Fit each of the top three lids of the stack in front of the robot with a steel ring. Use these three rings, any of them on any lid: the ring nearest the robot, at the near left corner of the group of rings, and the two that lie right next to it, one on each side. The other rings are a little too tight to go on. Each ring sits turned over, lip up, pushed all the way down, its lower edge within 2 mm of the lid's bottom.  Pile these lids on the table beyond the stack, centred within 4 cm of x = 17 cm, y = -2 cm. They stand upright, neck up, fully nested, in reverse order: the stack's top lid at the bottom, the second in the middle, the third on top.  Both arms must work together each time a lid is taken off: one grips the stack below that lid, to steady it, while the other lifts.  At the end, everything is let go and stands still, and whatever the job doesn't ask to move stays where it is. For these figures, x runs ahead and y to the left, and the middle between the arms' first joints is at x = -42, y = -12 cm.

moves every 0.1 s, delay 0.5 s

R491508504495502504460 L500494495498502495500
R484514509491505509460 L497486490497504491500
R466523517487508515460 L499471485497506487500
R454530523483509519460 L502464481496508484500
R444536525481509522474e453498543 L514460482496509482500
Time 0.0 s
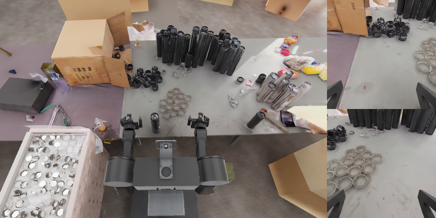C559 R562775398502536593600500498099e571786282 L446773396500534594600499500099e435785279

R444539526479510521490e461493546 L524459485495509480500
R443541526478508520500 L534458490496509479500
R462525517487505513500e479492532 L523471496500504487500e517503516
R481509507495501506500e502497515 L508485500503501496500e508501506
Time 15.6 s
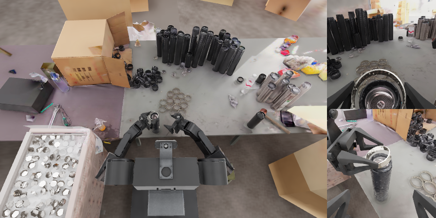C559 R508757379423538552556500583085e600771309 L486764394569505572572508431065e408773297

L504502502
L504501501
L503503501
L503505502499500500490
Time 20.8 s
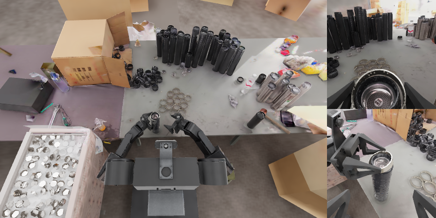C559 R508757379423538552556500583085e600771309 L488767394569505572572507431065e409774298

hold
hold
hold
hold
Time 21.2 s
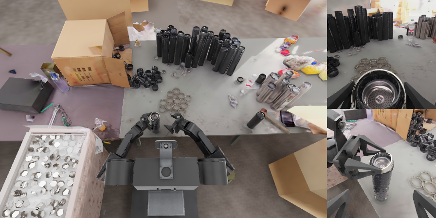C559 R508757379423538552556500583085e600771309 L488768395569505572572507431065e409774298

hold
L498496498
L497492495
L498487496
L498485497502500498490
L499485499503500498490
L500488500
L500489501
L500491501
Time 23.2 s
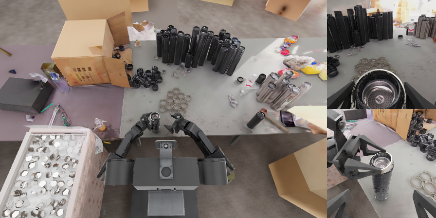C559 R508757379423538552556500583085e600771309 L488768395569505572572507431065e409774298

hold
L499496498
L498491495
L498486496501500499490
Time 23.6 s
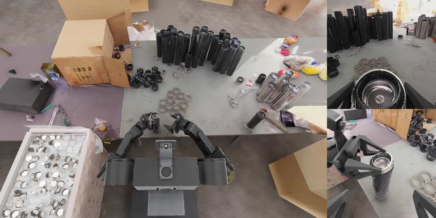C559 R508757379423538552556500583085e600771309 L488768395569505572572507431065e409774298

L498484497503500498490
L499485499503500498490
L500488500503500498490
L500490501503500498490
L500492502
L499494502
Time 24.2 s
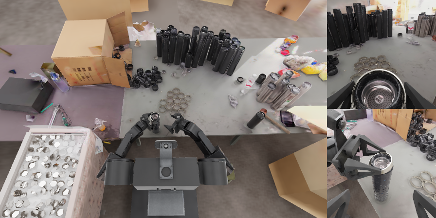C559 R508757379423538552556500583085e600771309 L488768394569507572571507430065e409774298

L499495502
L499497502
L499498502
L499499501
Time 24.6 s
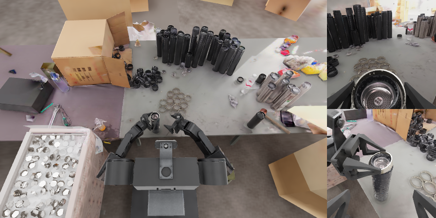C559 R508757379423538552556500583085e600771309 L488767394570506572571507430065e409774298

L499500500
L500501500500499500490
L500502500
hold
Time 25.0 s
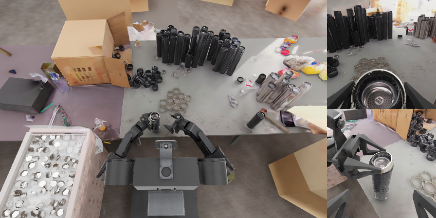C559 R508757379423538552556500583085e600771309 L488768395569505572572507430065e409774298

hold
hold
hold
L498495498
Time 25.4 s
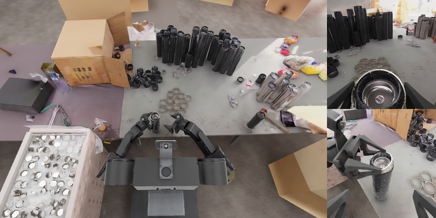C559 R508757379423538552556500583085e600771309 L488768395569505572572507431065e409774298

L497491495
L497487495
L499485496502501498490
L500485499503501498490
L500487501
L500489502
L501490502
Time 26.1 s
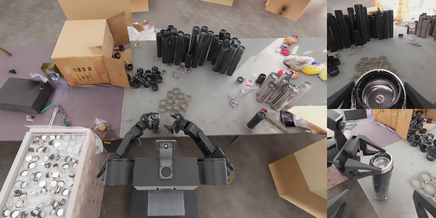C559 R508757379423538552556500583085e600771309 L488769395569507572572507431065e409774298

L500492503
L500493503
L499494503
L498497503
L498498502
L499499502
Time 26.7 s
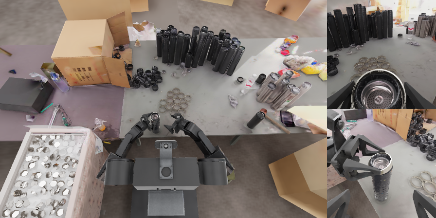C559 R508757379423538552556500583085e600771309 L488768394569507572572507431065e409774297

L500500501
L499502501499500501490
L499502501
hold
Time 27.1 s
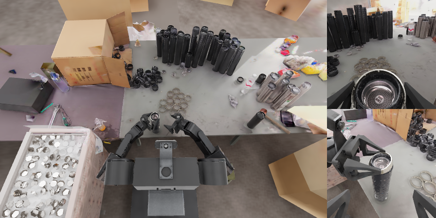C559 R508757379423538552556500583085e600771309 L488768395569506572572507431065e409774298

hold
hold
L500494499
L500489498499500500490
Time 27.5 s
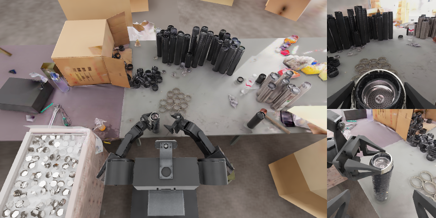C559 R508757379423538552556500583085e600771309 L488769395569505572572508431065e409774298

L501485498
L501482499503501498490
L501483499504501497490
L500486500504500498490
L501487500503500498490
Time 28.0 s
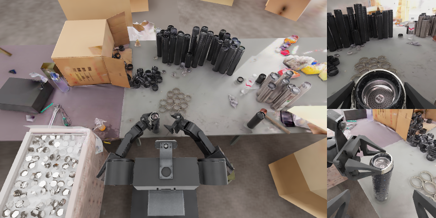C559 R508757379423538552556500583085e600771309 L488769395569507572572507431065e409774298

L501487499503500499490
L500488499503500499490
L500488499503500498490
L500492500
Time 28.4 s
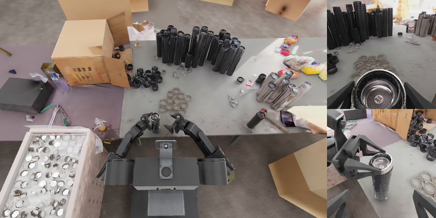C559 R508757379423538552556500583085e600771309 L488769394569509572572506431065e409774298

L499494501
L499496501
L499498501
hold
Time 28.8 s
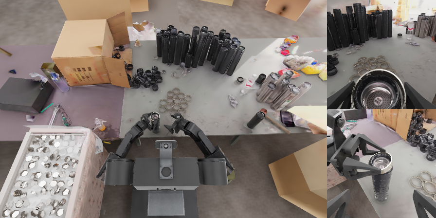C559 R508757379423538552556500583085e600771309 L488767394569507572571506430065e409774298

hold
hold
L500499502501500500490
L500500503502500500490
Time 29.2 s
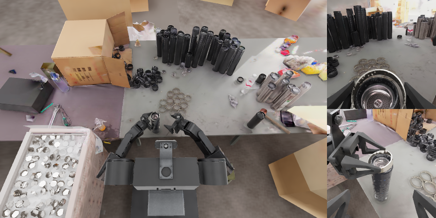C559 R508757379423538552556500583085e600771309 L488766394569506572572506430065e409774298

L501502504
L501505503
L501508502
L501509502
L501510501
L501511500
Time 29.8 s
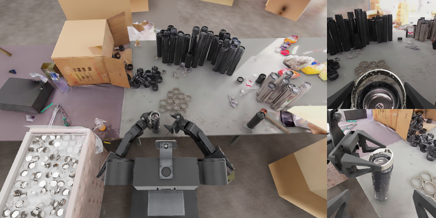C559 R508757379423538552556500583085e600771309 L488764395569503572572507431065e409774298

L502511500
L502513500
L502513499498500501490
L503514499496500502490
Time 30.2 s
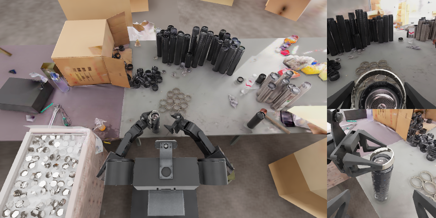C559 R508757379423538552556500583085e600771309 L488765395569503572572508431065e409774299

L503512498497501502490
L503511498497501501490
L503512498
L503512498
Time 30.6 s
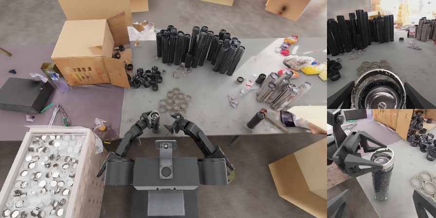C559 R508757379423538552556500583085e600771309 L487766396569503573572509431065e409774299

L502512498
L503512498
L502511499
L502510499
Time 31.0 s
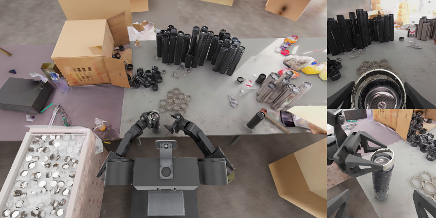C559 R508757379423538552556500583085e600771309 L487766396569503573572509431065e409774299

L501510499
L501510499
L501509499
L501509499
L501509499
L501509499
L500509499
L501509499
L500509499
L500504498499500501490
L500499497500500500490
L500496495
L499494494501500499490
L499492494503500498490
L499490495503500498490
L499490497503500499490
L499490498503500499490
L499491498
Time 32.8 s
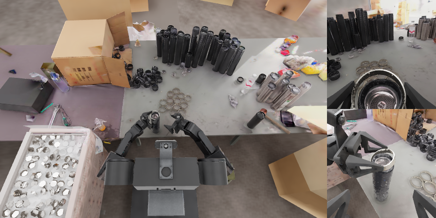C559 R508757379423538552556500583085e600771309 L488766396569504572572509431065e409774299

L499491498
L498491498
L498491498
L500492498
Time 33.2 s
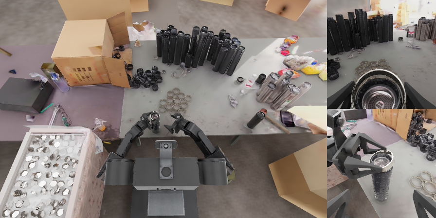C559 R508757379423538552556500583085e600771309 L488766395569503572572508431065e409774298

L500495499
L499497500
L499498500
hold
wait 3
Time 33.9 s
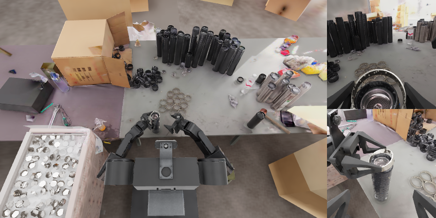C559 R508757379423538552556500583085e600771309 L488765394569501572572509431065e409774298

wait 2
L499501501
L499502501
L499503501
L499505502
L499505502
L500505501
L500505501
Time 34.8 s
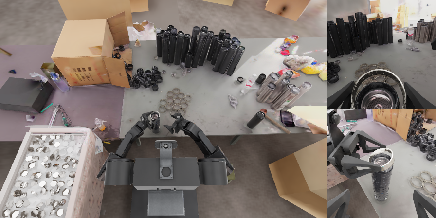C559 R508757379423538552556500583085e600771309 L488764394569500572572509431065e409774298

L499505501
L499505501
L499505501
L500504501
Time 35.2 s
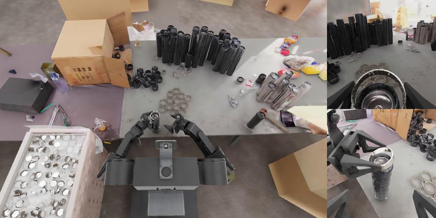C559 R508757379423538552556500583085e600771309 L488764394569499572572509431065e409774298

L500502500
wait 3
L501502501
L500503501
L500503501
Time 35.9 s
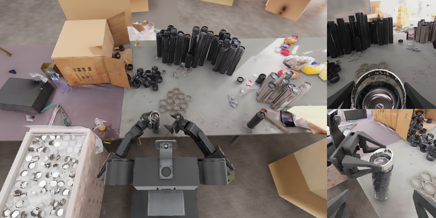C559 R508757379423538552556500583085e600771309 L488765395569500572572509431065e409774298

L500503501
L500504501
L500505501
L501506500
L501507500498500501490
L501508500
L501507500
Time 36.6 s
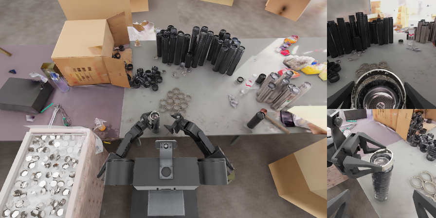C559 R508757379423538552556500583085e600771309 L488766395569500572572509431065e409774298

L501506500
L501507500
L501506500
L501506500
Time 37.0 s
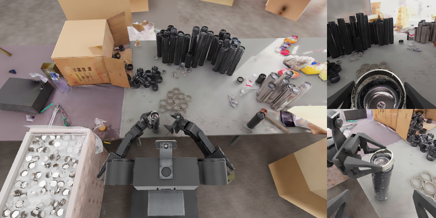C559 R508757379423538552556500583085e600771309 L487766395569499572572509431065e409774298

L500506500
L500506500
L501506500
L501505500
L501505500
L501505500
L501505500
L500505500
R499504501501500502500 L501508501493500504490
R498508502502500503500 L502511502487500508490
R498516503502501503500 L502511500486500509490
R498523503500501503500 L502511499487500507490
R497529502499501503500 L502510498487501507490
R496529503501501504500 L502510498487501508490
R495533502501500505500 L501510498487501508490
R495537503500500505500 L501510497487500508490
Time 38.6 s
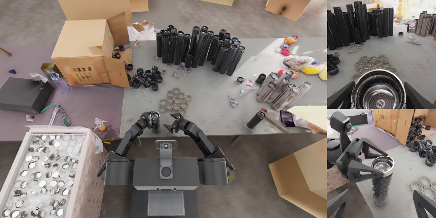C559 R507755380422532553556498583085e600771308 L488767396568512572572506431065e409774300

R496538504500501505500 L501510497488500508490
R495538504501501506500 L501510497489500507490
R494536503500500506500 L502503499492501504490
R494534504500501504500 L501505498493501503490
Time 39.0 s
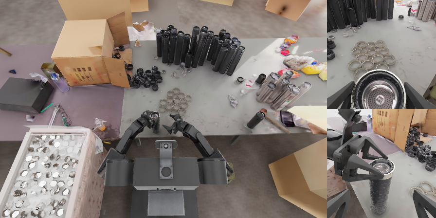C559 R505761381419522555556497583085e599773304 L488770397566532568571500430065e409772305

R494528504501501504500 L501506498497501502490
R492525502500500504500 L501508498
R493523502499500503500 L501508498505500497490
R494519503499500503500 L500508497510500494490
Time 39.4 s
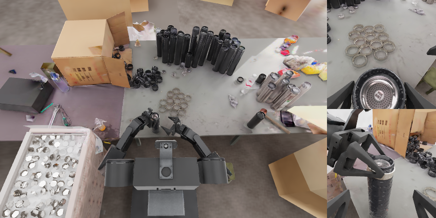C559 R503770383417510556556498583085e596775301 L488772396562549561572496431065e410771309

R496514502 L498508495510500494490
R498511500 L495508498510499495490
R500507499 L495504500506499497490
R500506499 L495504499
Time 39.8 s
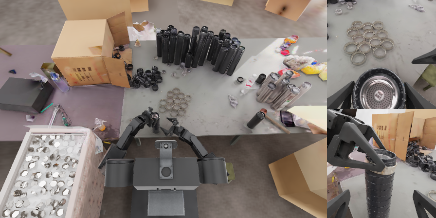C559 R500777385417501556556499583085e593777301 L488772397562549560571495430065e410771310

R500506498 L497504499
R500506499 L497504499
R500505499 L497504499
R500503499 L497504499
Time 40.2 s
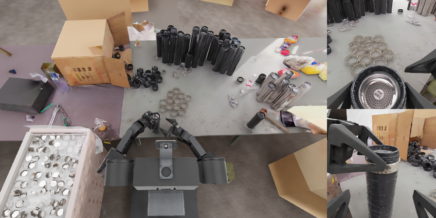C559 R499780385417499556556500583085e591778302 L489773396567534567571499430065e409772305

L497504499
L497504500
L498503500
L498503500
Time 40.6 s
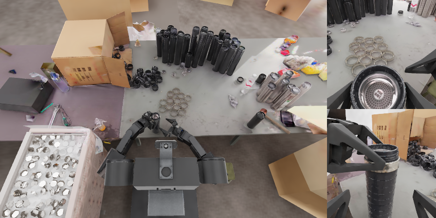C559 R499781386417499556556500583085e591778302 L489773396567533567571499430065e409773304

L498503500
L498503500
L498503500
L498503500
L498503500
L498503500
L498503500
L498503500
L498503500499500501514
L499503500499500501510
L499503500499499501509
L502493501
L504487501503501498500
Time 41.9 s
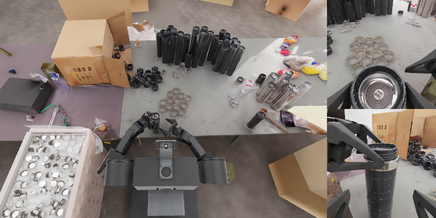C559 R499781385417500556556500583085e591778302 L489773396567533567571500430065e409773304

L503490501
R493500505 L502484501498501503500
R487500509 L502478500493500508500
R479500515 L503470502496501507500
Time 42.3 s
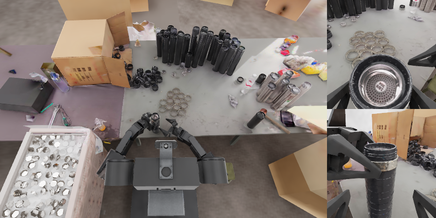C559 R499781385417500556556500583085e591778302 L487778395565537566572499430073e409773303

R476498521 L505472500497502504500
R477497523 L504486499498501502492
R477499521 L504492500501501500492
R483501516 L503498499501500499495
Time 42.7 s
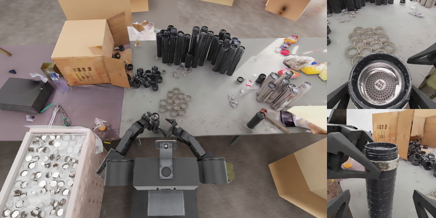C559 R498782385417500556556501583085e590778302 L487777395563544564572498431073e409772304

R489500513 L502498500
R496500508500501499460 L502498499500500500460
R500499506500501499460 L501498500500500500460
R500498504501500500460 L501498500501500499460
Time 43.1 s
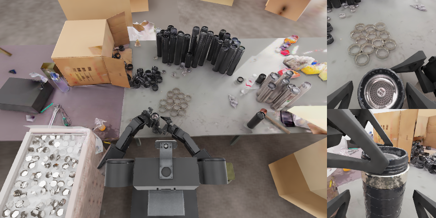C559 R489782391417499556556501583085e582779308 L487770395560551562572500430068e409770310

R499498503501500500460 L501499500500500500460
R499498503501500500460 L500500500500500500460
R499498503500500500460
R499498503 L500495500
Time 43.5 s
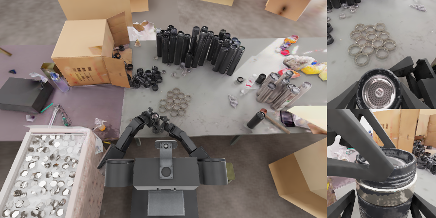C559 R485782394417500556556501583067e578780312 L487770395560551562572500430053e409770310

R500498502 L500490500
R500498502 L501478500
R501498502 L501469501
R501499502 L499468503502501499490
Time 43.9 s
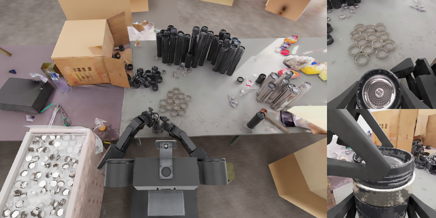C559 R485782394418500557557501582062e578780312 L487769395560551562572500430053e409770310

R501499502 L494472505
R501499501500500500527 L478483515
R501500500500500500527 L465489524501500499490
R515501492500500500524 L450509535
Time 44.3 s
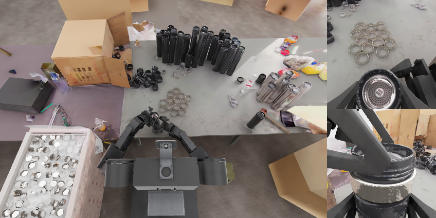C559 R484782394417500556556500583062e578780312 L487766395559553561572500431053e409770312

R529503484500500500506 L446525541499497501490
R541507484493505502500 L456548536497498501490
R546514487486510503500 L463560534497497501490
R534511490481513506500 L475569529496498501490
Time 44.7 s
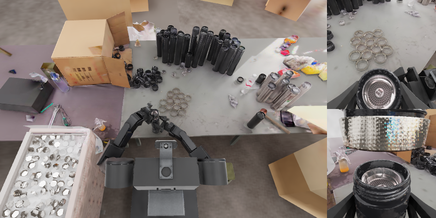C559 R484782395417500556556500583072e579779312 L485757396563550559569499427053e407767316

R525505494478515509500 L484573524496499501490
R521502497478517510460 L494573522495499501490e520508514
R514499496478516511460 L505572521495499500490e528510520
R512498494480515511460 L515564521496499498490
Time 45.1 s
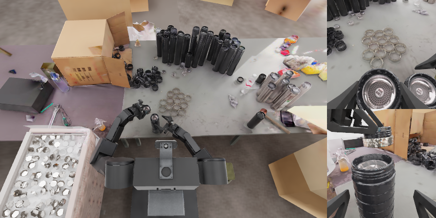C559 R494783393420502560560508580087e583780307 L470766409564547560568502427053e399761316

R517498496482514510471e472508475 L515560520496499500490
R517499495485511508487 L511544518497499501490
R516499495489510507500 L511532514496499500490
R509498495495505503500 L504517508
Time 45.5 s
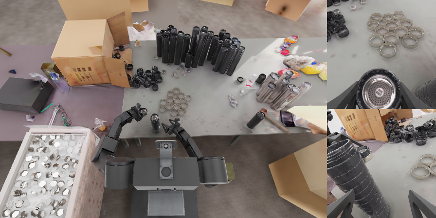C559 R505789393435519574574537556063e581783294 L465792418563549560568503426053e403761320

R504498495 L500508504
R500499495 L498503500
R500500495 L499502500
R500500495
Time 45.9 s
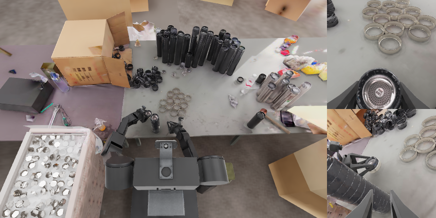C559 R511790393447533578577556529023e571786287 L471811425564549559568501426053e413763329

R500500495
R500500496
R500500498
hold
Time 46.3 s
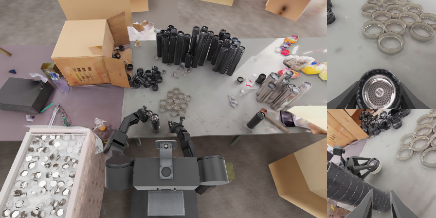C559 R513790393448534579577558526023e570786286 L472814426564550559568500427053e415762332

hold
hold
R504503505495503502500 L504505504
R507506511490507504500 L508511508
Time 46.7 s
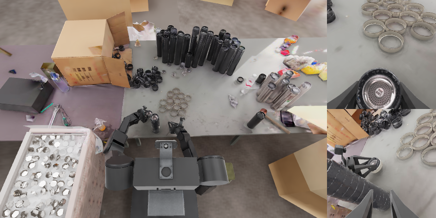C559 R513790392448534578577559525023e570786285 L472814426563550559568500427053e416762332

R505509525486511507500 L510515507
R502513536482513508500 L509515505
R498516548481513508500 L503514502
R495521551481513508500e477492559 L499512501
R491528549480513507500e482487561 L499507500
R490530548481511504500 L501504500
